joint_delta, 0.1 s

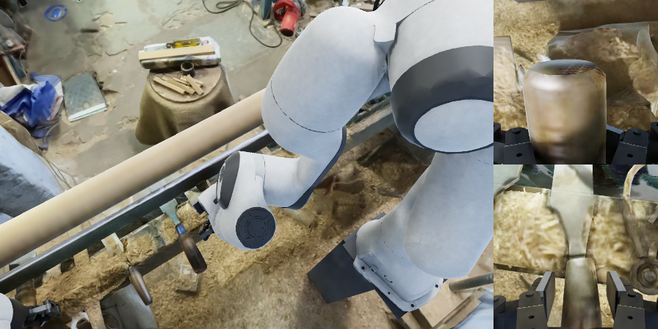R joints 25 15 20 -149 -103 160 91, 291 5 24, 43 6 -90, 14 -99 0, 40. L joints -31 -37 72 -168 59 138 127, 277 440 95, 0 0 -100, 11 99 0, 0. Camera 30 78 865, 37 -23 -90, -54 -84 -1

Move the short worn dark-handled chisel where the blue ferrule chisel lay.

R501508499509487488511499 L500500500500500500500499
